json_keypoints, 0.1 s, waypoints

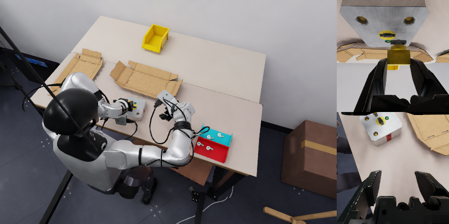R 287 -167 124, 19 54 -82, 94 -34 -1, 56. L 288 27 91, 70 15 -70, -20 98 1, 34. Camera -145 -360 937, 46 19 -86, 38 -92 0
{"right": {"points": [264.7, -231.4, 222.3, 251.2, -153.9, 124.1, 322.6, -179.3, 123.4]}, "left": {"points": [204.0, 9.3, 174.9, 282.6, 53.5, 91.3, 293.3, 0.7, 90.8]}}

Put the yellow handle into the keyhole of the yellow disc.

{"right": {"points": [265.2, -231.7, 222.5, 251.4, -153.7, 124.6, 323.4, -179.5, 123.7]}, "left": {"points": [210.9, -0.2, 171.6, 289.4, 38.8, 87.2, 297.7, 0.2, 86.5]}}
